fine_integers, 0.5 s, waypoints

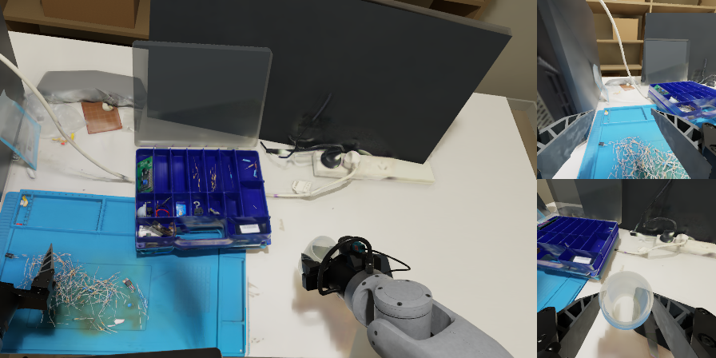R 357 -307 88, 73 15 -67, 21 -98 0, 57. L 357 183 134, 95 -18 -26, -18 -98 1, 83. Camera 1 -6 893, 52 -23 -82, -12 -97 20
35710,-30697,8784,-27820,-2913,-12353,5672,35733,18301,13430,23968,-2161,18299,8260

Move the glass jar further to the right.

38428,-38111,8883,-28083,-2260,-12531,4579,35733,18301,13430,23968,-2161,18299,8260
